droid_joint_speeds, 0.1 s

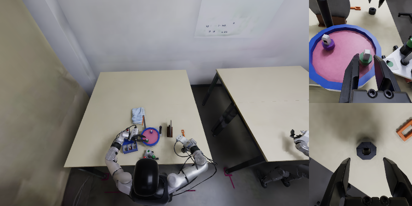R joints -95 -83 108 3 60 46 42, 253 -273 45, 6 10 -99, 72 -70 -2, 50. L joints -69 56 -70 32 -62 -9 -71, 316 54 119, -3 -91 -41, -100 4 0, 23. Camera -65 -41 1072, 62 1 -79, 0 -100 -2

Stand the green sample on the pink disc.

[0.00, 0.00, 0.00, 0.00, 0.00, 0.00, 0.00, 0.38, 0.03, -0.04, -0.01, -0.02, 0.02, -0.01, 0.07, 0.70]
